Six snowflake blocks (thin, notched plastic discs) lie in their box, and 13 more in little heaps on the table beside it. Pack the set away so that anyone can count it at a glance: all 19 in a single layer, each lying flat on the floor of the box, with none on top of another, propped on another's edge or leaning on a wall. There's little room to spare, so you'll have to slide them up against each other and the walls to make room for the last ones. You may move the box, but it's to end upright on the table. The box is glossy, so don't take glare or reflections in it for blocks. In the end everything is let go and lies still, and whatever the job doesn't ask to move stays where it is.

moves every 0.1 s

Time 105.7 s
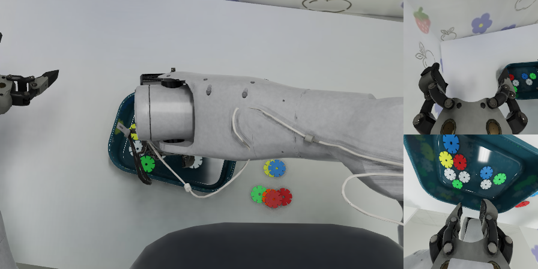C579 R486732285489599494599511508040e557629270 L425702324525558577594503467121e433698206

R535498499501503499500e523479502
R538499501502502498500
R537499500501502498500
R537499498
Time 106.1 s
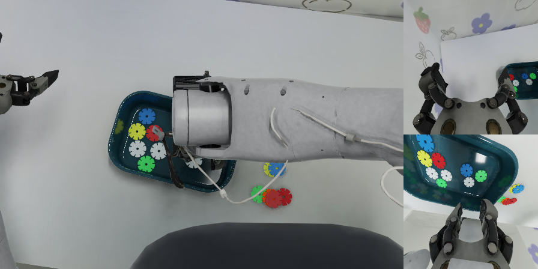C579 R500732284491600496599509505040e567622270 L425702324525558577594503467121e433698206

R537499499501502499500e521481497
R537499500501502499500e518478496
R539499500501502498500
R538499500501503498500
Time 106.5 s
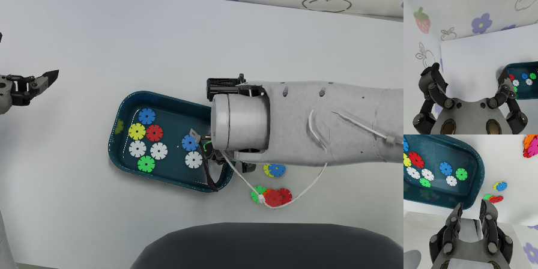C579 R514732283493600497600507503040e575616268 L425702324525558577594503467121e433698206

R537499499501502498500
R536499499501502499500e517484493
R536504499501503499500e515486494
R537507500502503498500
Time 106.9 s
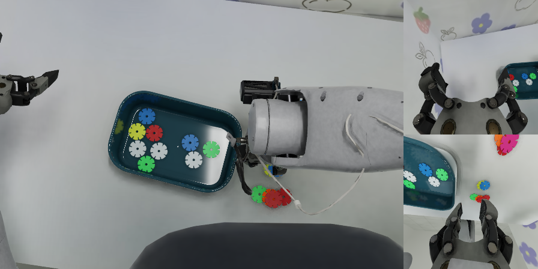C579 R528733282494600499600506500040e582612266 L425702324525558577594503467121e433698206

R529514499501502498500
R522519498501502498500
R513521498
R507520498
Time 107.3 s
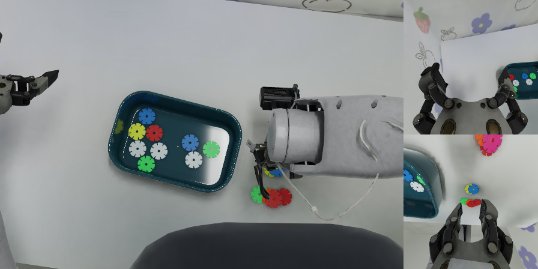C579 R536740281496600500600504498040e585615266 L425702324525558577594503467121e433698206

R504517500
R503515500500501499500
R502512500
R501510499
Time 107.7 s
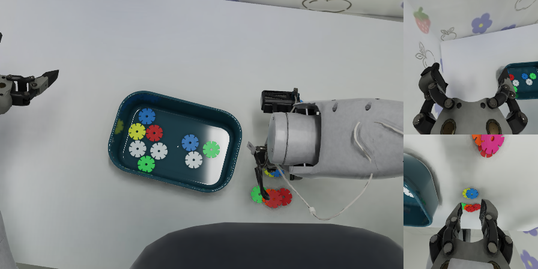C579 R537745281497600500600503497040e584619267 L425702324525558577594503467121e433698206

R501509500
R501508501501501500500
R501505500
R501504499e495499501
